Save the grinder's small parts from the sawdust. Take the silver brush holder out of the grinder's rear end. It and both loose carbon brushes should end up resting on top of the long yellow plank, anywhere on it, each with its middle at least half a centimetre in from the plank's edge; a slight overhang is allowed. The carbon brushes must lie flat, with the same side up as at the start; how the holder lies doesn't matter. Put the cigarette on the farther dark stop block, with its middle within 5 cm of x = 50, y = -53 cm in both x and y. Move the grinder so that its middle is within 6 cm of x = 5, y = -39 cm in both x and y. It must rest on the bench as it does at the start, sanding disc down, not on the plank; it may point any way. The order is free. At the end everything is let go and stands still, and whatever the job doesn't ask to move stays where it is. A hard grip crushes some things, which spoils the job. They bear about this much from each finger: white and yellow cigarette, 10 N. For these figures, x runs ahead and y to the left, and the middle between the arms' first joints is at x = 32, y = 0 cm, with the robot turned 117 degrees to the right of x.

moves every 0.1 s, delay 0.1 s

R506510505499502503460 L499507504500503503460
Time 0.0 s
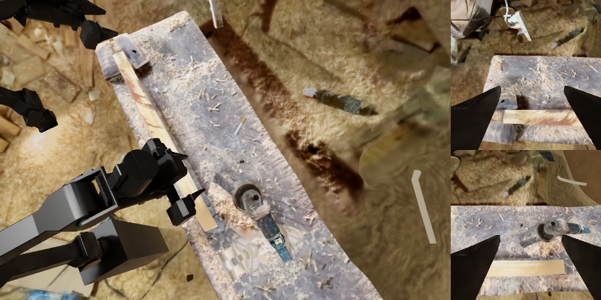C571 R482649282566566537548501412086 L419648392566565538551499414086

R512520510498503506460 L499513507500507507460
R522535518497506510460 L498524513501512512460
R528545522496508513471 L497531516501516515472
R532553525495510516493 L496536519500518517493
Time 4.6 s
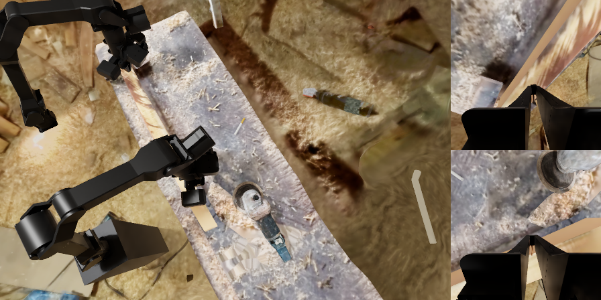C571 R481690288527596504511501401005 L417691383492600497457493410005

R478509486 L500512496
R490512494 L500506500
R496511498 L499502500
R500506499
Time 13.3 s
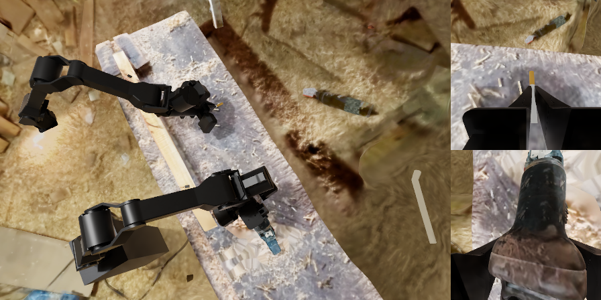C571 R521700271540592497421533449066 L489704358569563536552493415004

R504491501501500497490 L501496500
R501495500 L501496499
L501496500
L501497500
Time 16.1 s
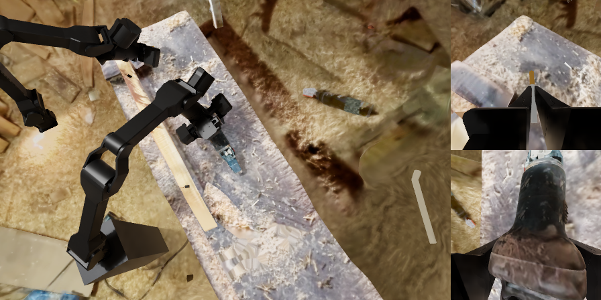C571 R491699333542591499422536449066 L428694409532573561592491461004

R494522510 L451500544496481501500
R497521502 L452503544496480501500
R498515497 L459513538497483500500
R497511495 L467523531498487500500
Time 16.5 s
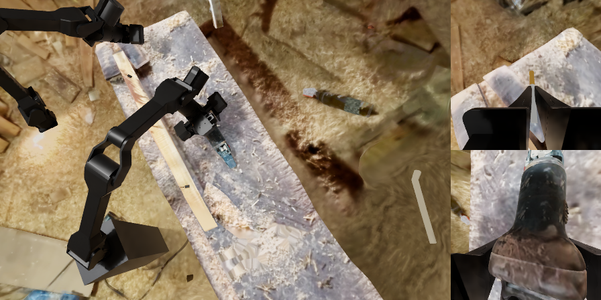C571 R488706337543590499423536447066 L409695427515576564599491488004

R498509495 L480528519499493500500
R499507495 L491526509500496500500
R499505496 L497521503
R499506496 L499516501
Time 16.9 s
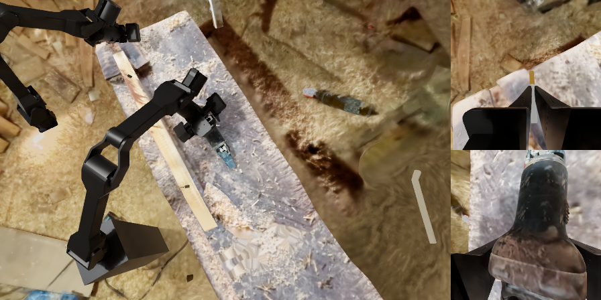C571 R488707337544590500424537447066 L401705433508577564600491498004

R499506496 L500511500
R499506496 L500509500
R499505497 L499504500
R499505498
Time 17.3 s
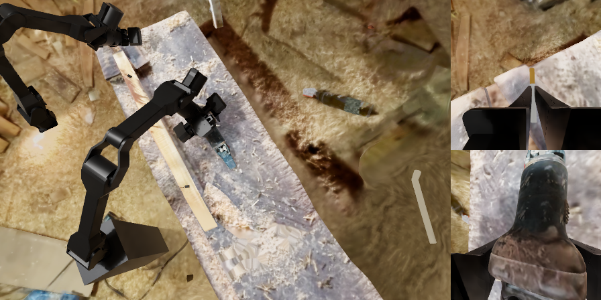C571 R488707337544590500424537447066 L401709434508576564600491498004

R499504498
R500504497
R499505497
R499505497
R499505497
R499505497
R499504498499501501520 L500501500499500500519
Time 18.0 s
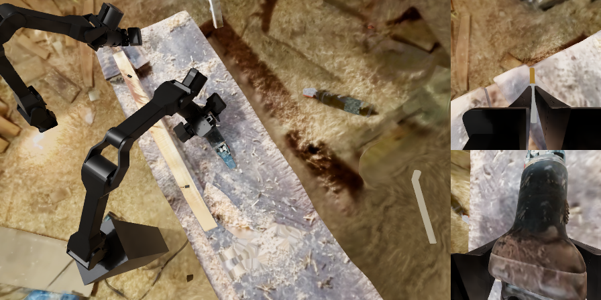C571 R488707337544590500424537447066 L401709433508576564600491498004

R499505497499501501520 L500501500499500500519
R500504497499501501520 L500500500500500500510
R498506498
R497506500
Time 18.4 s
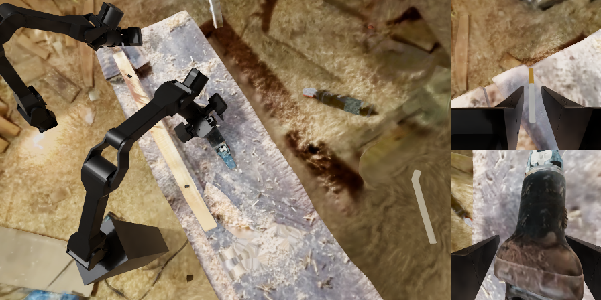C571 R489706336544590499423538449086 L402709433509576564600490498023

R498504500
R500502499
hold
R497488496500500501500 L497488496
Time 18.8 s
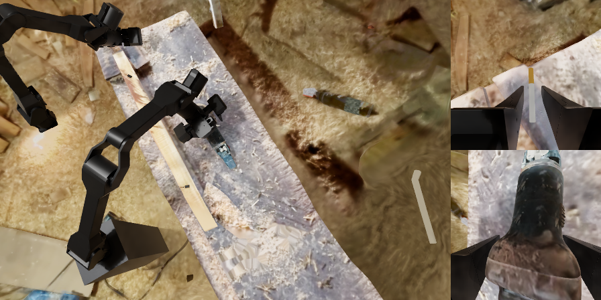C571 R488707336544590498423537449086 L402709433509576564600490498023

R493476492501500502500 L496476490499501500500
R501468478504500508500 L493456485498502498540
R509467466506500513500 L491441482497503497540
R519476457508500521460 L486434481496502497540
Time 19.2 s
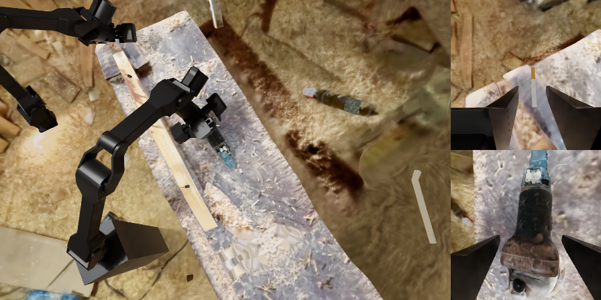C571 R488696328534594502418531451086 L398695428510579561599490497058

R523483457511499525460 L484434481496502498528
R522490464511500522463 L487443484497502498513
R519494471509501517485 L490453487498501498500
R509498486504500509505 L495474493
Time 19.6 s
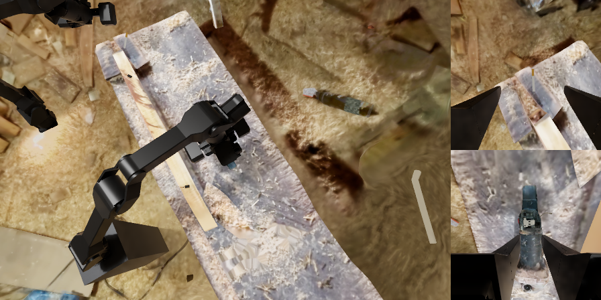C571 R497691314508599515412514455032 L393674422512581557599488496086

R503499496502500503500 L499490498
hold
L501498500
L501498500
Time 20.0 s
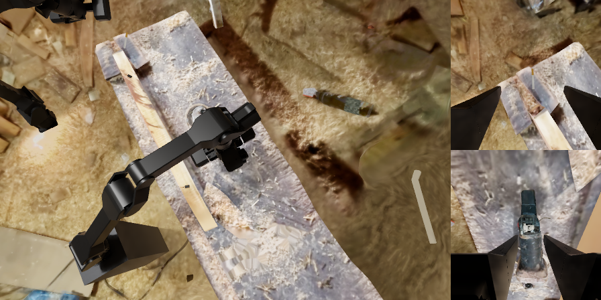C571 R498691312503598517412511455034 L392670421513582556599487496086

L501498500
L501498500
hold
hold
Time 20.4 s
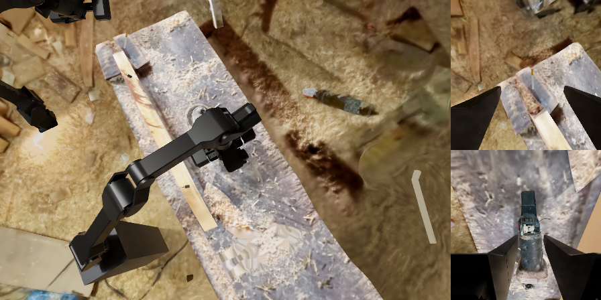C571 R498691312503598517411511455034 L392670421513581557599487496086

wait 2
R499509504502498496500
R499517507504495492500
R500522507503496494500
R501521505
R501516503
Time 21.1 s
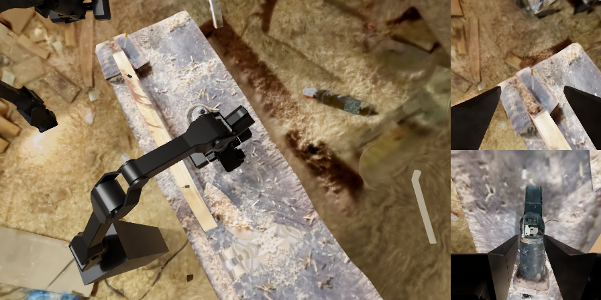C571 R497698314508597521415518451034 L392670421513581557599487496086

R501513502
R500507501500500500477
R500503500500500500477
R500501500500500500490
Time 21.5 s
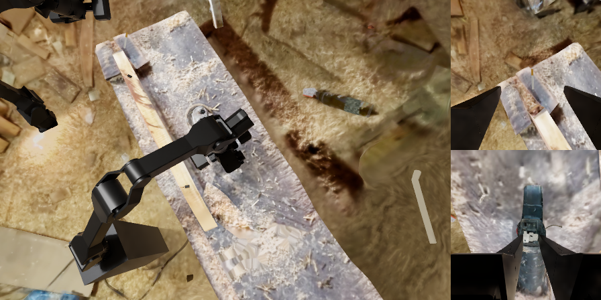C571 R498701315509597522415519452017 L392670421513581557599487496086

R499501499499500501494
R499501499499500501494
R500501500500500501494
R500500500500500500504
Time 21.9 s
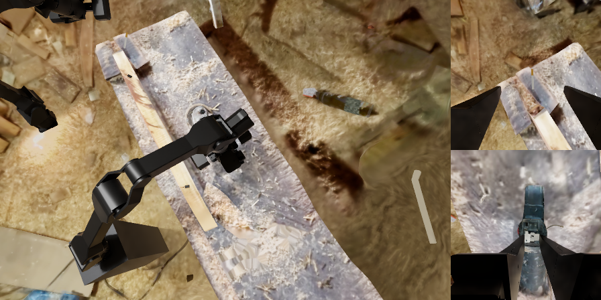C571 R498701315509597521415519451017 L392670421513581557599487496086

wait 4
R500496500
R500491500
R500482500
R500475500
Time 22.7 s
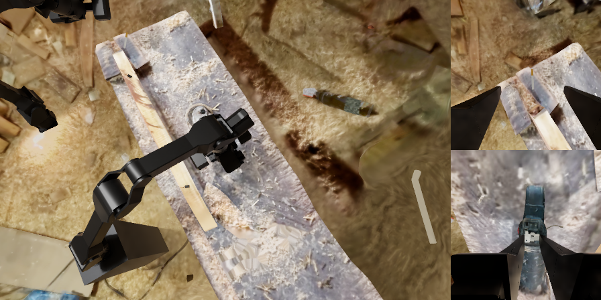C571 R497700314508598520414517451017 L392670421513581557599487496086

R485472493
R469476485
R452484477500501500500
R444488472
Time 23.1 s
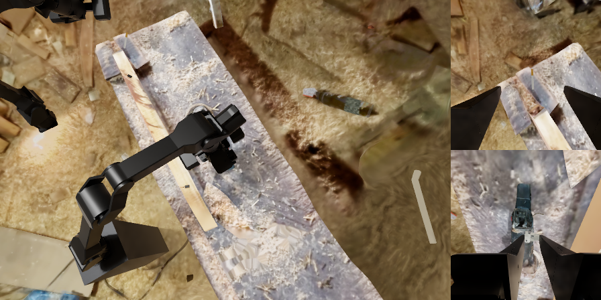C571 R489690310508597521414517452017 L392670421513581557599487496086

R443495471
R447498473
R462506481
R475512488500499500500
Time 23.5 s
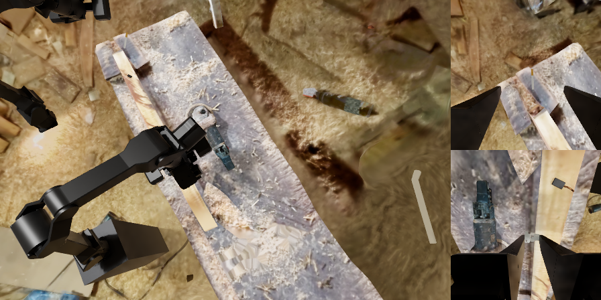C571 R467687300508597521414518452017 L392670421513581557599487496086

R489513495
R497511499
R501505501
hold
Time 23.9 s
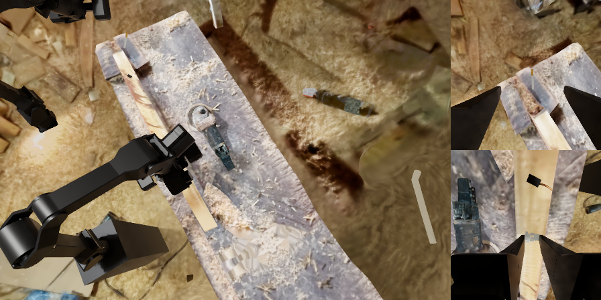C571 R463692298508597521414518451017 L392670421513581557599487496086

hold
hold
R500501500500501500517
R500500500500501500517
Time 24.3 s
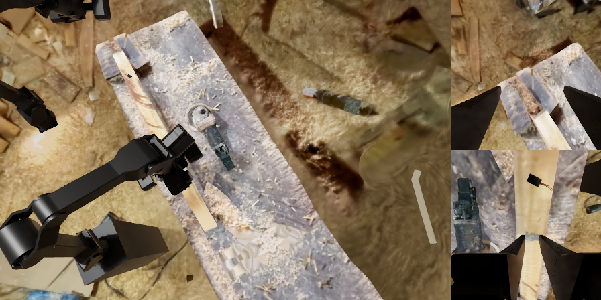C571 R463692298508597521414518451022 L392670421513581557599487496086

R501500500500500500511
hold
hold
hold
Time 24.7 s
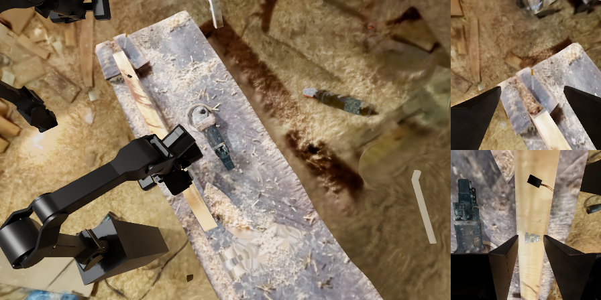C571 R463692298509597521414518452034 L392670421513581557599487496086

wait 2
R497488497
R495476493
R485461484500500500540
R476453476500500500540
R475456476500500500538
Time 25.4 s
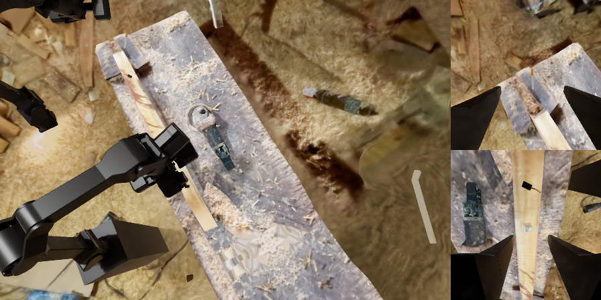C571 R458678292508598520414517452068 L392670421513581557599487496086

R477465479500500500517
R488482488
R496493496
hold
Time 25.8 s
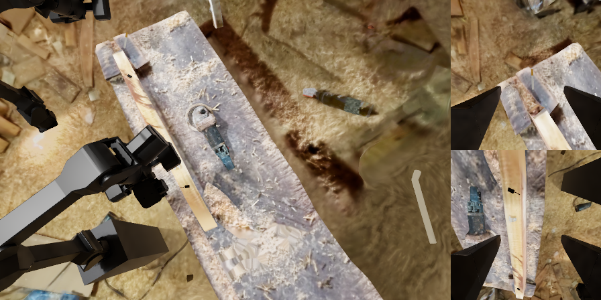C571 R452669287509597521414518452084 L392670421513581557599487496086

hold
hold
hold
hold
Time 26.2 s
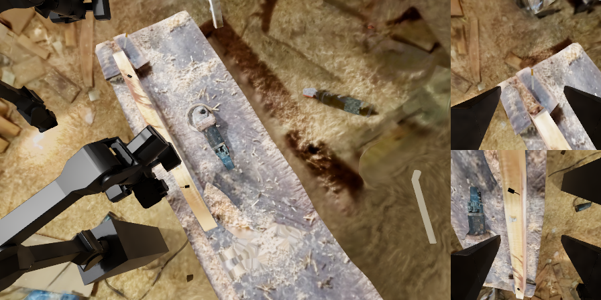C571 R452669287509597521414518452084 L392670421513581557599487496086

hold
hold
hold
hold
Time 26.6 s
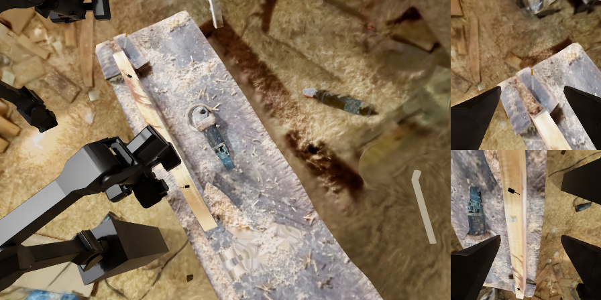C571 R452669287509597521414518452084 L392670421513581557599487496086

hold
hold
hold
hold
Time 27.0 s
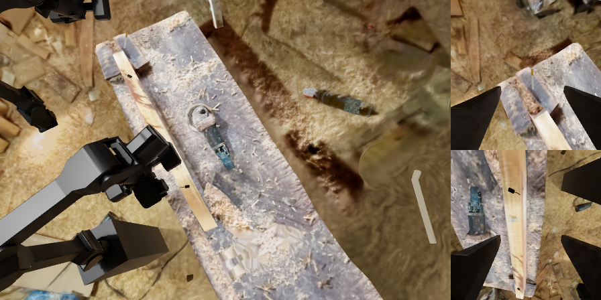C571 R452669287509597521414518452084 L392670421513581557599487496086

done
